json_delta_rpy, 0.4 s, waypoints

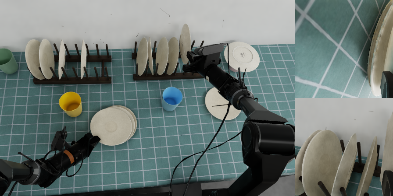R 498 -262 188, 85 34 -42, 31 -94 -14, 3. L 237 85 53, 57 -57 -59, 41 -42 81, 4. Camera -1 -6 910, 42 -11 -90, -7 -99 9

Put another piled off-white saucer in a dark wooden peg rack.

{"right": {"position": {"x": 3.3, "y": 0.1, "z": -34.6}, "rotation": {"roll": -1.8, "pitch": 8.1, "yaw": -0.6}, "grip": 0.00}, "left": {"position": {"x": -1.1, "y": 0.1, "z": 30.9}, "rotation": {"roll": -0.5, "pitch": -0.9, "yaw": -0.1}, "grip": 0.00}}
